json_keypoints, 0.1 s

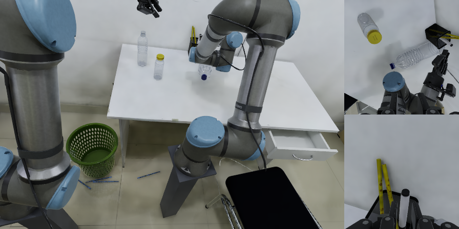R 685 -600 873, 89 2 -45, 2 -100 1, 22. L 530 -254 1085, -1 -66 -75, 75 -50 43, 29. Camera -332 0 1478, 58 -29 -76, -28 -95 15
{"right": {"points": [578.1, -601.8, 927.3, 684.5, -578.9, 872.7, 685.5, -620.5, 873.0]}, "left": {"points": [530.9, -174.7, 1174.8, 547.9, -266.5, 1095.5, 511.5, -242.1, 1074.3]}}

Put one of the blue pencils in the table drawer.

{"right": {"points": [575.2, -601.9, 940.9, 681.5, -579.0, 886.2, 682.6, -620.7, 886.6]}, "left": {"points": [531.1, -174.7, 1174.9, 547.6, -266.2, 1095.4, 512.0, -242.3, 1074.7]}}
